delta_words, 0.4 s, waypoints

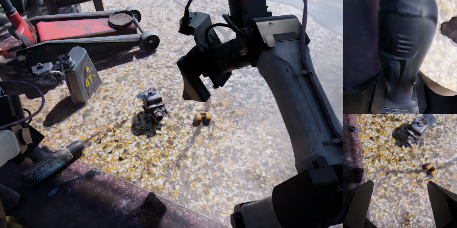R 58 450 463, -64 66 40, 53 1 85, 87. L -420 676 429, -51 72 47, 54 -16 83, 44. Camera 750, 0 77 63, 100 0 0

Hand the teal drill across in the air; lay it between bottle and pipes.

R right 0 tipaway 0 open 1 L left 23 down 29 away 15 tipnear 17 ccw 2 tipright 15 close 44
